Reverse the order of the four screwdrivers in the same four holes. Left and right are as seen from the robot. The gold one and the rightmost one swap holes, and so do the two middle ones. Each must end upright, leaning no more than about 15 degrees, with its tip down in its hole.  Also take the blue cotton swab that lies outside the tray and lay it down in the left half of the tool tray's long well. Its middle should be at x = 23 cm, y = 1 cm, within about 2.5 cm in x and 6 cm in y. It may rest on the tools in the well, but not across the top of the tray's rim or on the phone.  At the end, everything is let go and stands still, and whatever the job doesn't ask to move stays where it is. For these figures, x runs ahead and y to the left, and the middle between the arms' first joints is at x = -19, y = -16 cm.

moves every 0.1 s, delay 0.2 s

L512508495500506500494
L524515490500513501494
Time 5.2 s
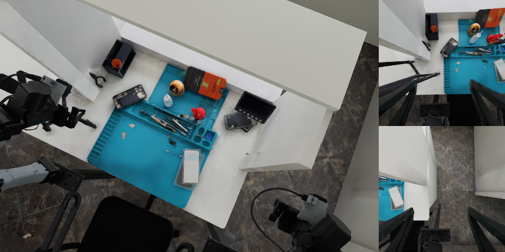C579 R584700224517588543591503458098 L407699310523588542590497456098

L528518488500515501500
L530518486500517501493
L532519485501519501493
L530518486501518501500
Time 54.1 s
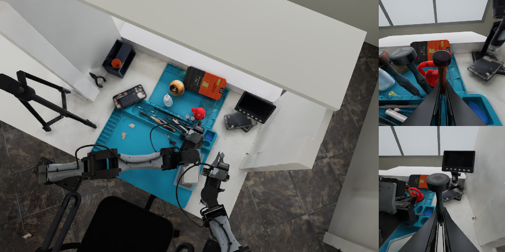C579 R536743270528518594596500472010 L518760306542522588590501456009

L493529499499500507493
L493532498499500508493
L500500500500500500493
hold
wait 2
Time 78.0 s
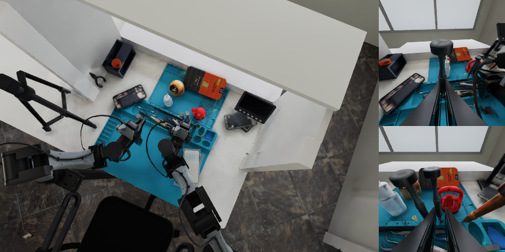C579 R506762310541518590591500458019 L460742307556518581582498444010

hold
hold
hold
R500500500500500500481
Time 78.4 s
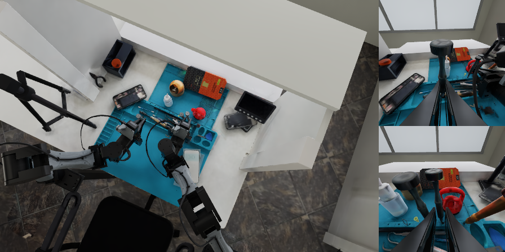C579 R505762310540517590591500459019 L460742307556518581582498444010

R500500500500500500481
R500500500500500500491
R499500500500500501491
R499500500500500501491
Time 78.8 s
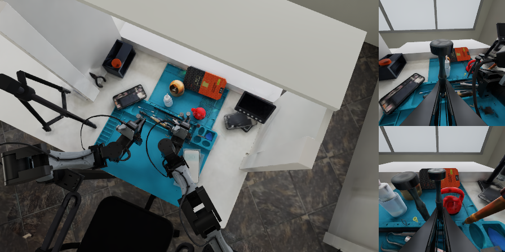C579 R506762310541517590591499459010 L460742307556518581582498444010

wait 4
R499487501502500502492
R498475502505500503492
R498472502505500503491
R498469502505500503492
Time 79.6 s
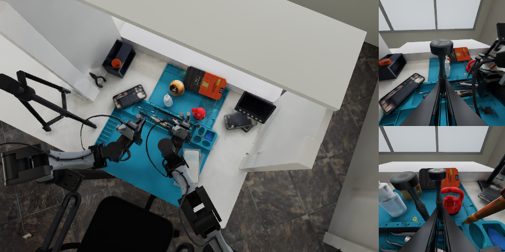C579 R506762310541518589591499458010 L460742307556518581582498444010

R498469502505500503491
R498469502505500503491
R498469502505500503491
R498470501505499503491
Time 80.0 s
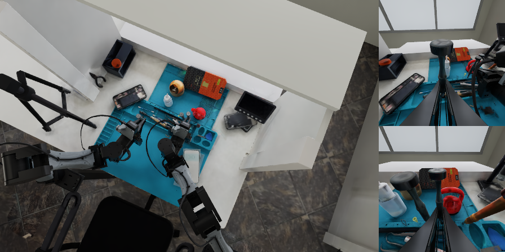C579 R506762310541518589591499458010 L460742307556518581582498444010

R498470501506499503491
R498470501506499503491
R499470501505500503491
R499471501505500503491
R499474501506500503491
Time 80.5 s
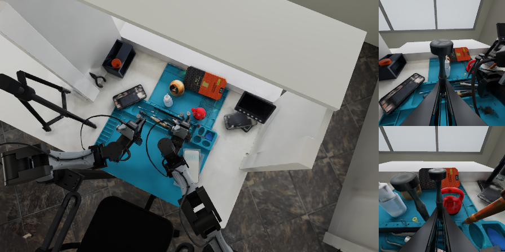C579 R506761311541518589591499458010 L460742307556518581582498444010

R500488500503500502491
R502516498496501497492
R502529498493501496492
R502528498494501496492
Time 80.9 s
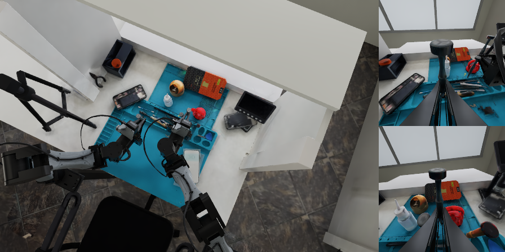C579 R505747312540511591591509459010 L460742307556518581582498444010

R502526498495501497492
R502521498496501497492
R502512499
R502504499
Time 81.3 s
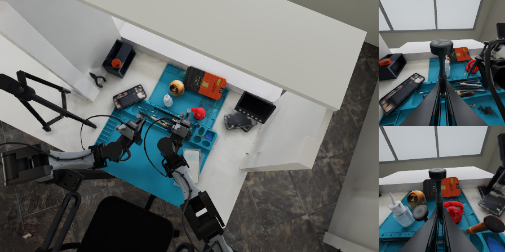C579 R505753311540514591591504459010 L460742307556518581582498444010

R502501499
hold
hold
R505501496501500499492
R509501493503500498492
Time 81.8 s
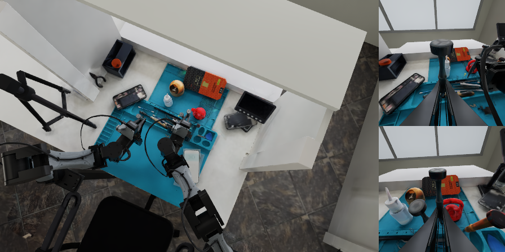C579 R505754311540515590591504459010 L460742307556518581582498444010

R511502491503500497492
R510502491502500496492
R510501493502501497492
R511500494502501497492
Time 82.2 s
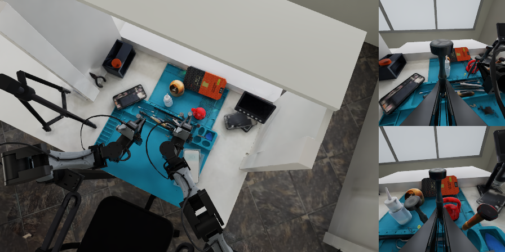C579 R507754309540510591591506459010 L460742307556518581582498444010

R512499494502501497492
R512501494502501497492
R510501495501501497492
R507501497
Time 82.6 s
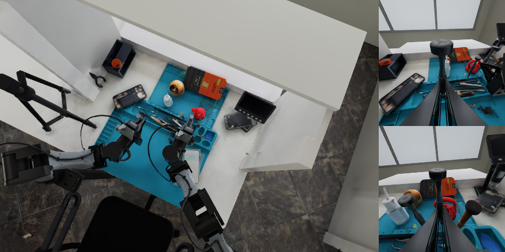C579 R509754307541506591591506459010 L460742307556518581582498444010

R506502499
R505501500
R505501500
R504501500
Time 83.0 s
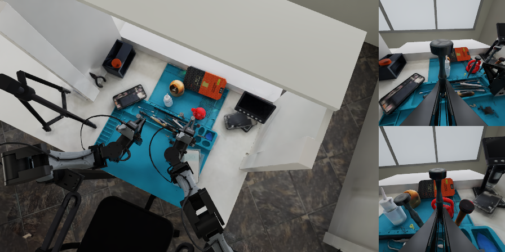C579 R510754306541505591591505459010 L460742307556518581582498444010

R504501499
R503501499
hold
hold
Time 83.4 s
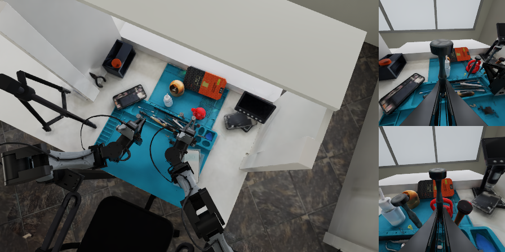C579 R511755306542505591591504458010 L460742307556518581582498444010

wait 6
R499496501502499501492
R499494501504499502492
R499498501
R499503501500499500492
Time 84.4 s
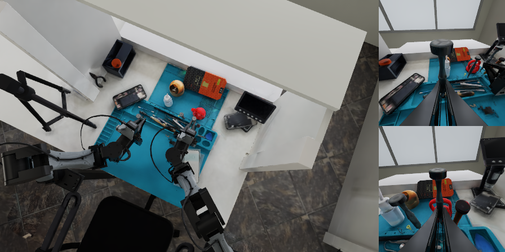C579 R511753306542503591591507458010 L460742307556518581582498444010

R499508501
R499511500497499499492
R499513500497499498492
R499513500497499498492
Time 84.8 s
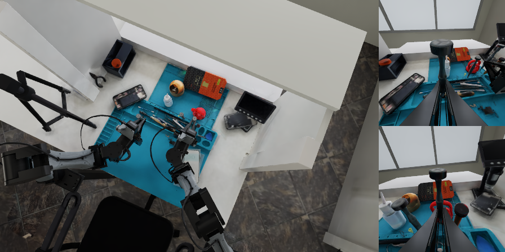C579 R511753306542503591591507458010 L460742307556518581582498444010

R499514500497499498492
R500514500497499499492
R499513500497499499492
R499514500497499499492
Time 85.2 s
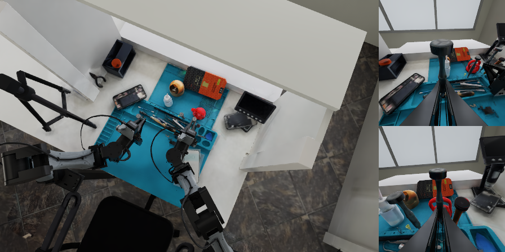C579 R511756306542504591591505458010 L460742307556518581582498444010

R499513500497499499492
R499514500497499499492
R499514500497499499492
R499513500497499499492
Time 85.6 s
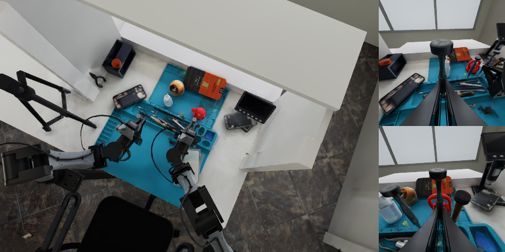C579 R511758306542505591591504458010 L460742307556518581582498444010

R499513500497499499492
R499514500497499499492
R499514500497499498492
R500517499496499498492
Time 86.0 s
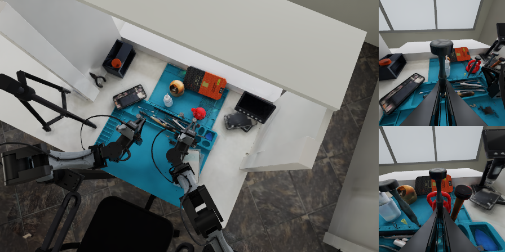C579 R511759306542505591591504458010 L460742307556518581582498444010

R500520499495499498492
R500521499495499498492
R500524498495499498492
R500526498494499497492
R500527498494499497492
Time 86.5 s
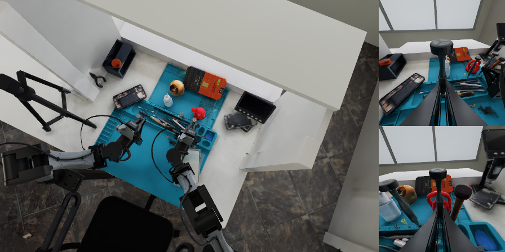C579 R511759306542505591591504458010 L460742307556518581582498444010

R500530498493499496492
R501533497492499496492
R500500500500500500492
hold
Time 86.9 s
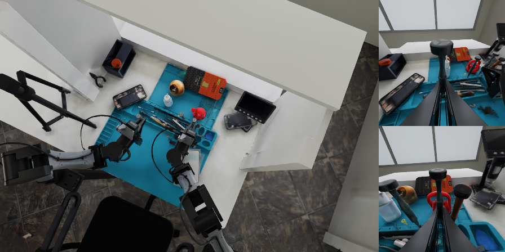C579 R512759306542504591591505458010 L460742307556518581582498444010

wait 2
R499488501502500501492
R499475502505500502492
R498475503502499501492
R497475504500499500492
R497478504
R498481503502499502492
R498484503502499502492
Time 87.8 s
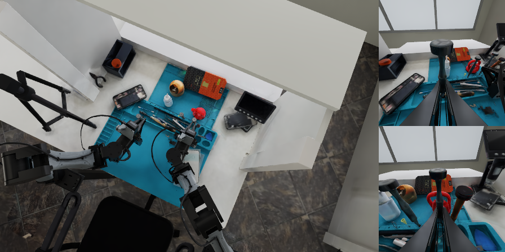C579 R511759306542507591591502458010 L460742307556518581582498444010

R498487503
R498488503501499501492
R498488503
R498488503
R498488503
R498488503
R498488503
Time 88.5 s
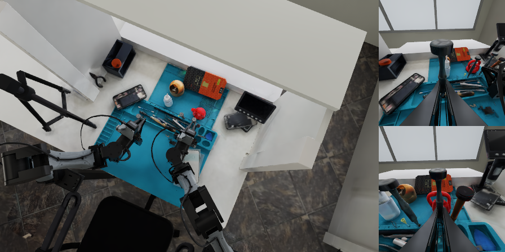C579 R511759306541507591591501458010 L460742307556518581582498444010

R498488502503499502492
R498488502503500502492
R499489502503500502492
R499490502503500502492
